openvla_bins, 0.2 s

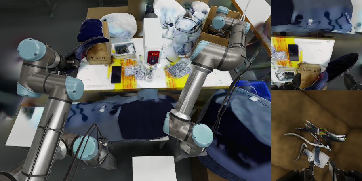R 559 -329 1324, -9 70 71, 9 72 -69, 35. L -352 -122 845, -2 4 100, -100 8 -3, 88. Camera 1096, -2 -49 -87

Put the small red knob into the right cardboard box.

129 109 94 136 145 129 101 128 128 128 128 128 128 255
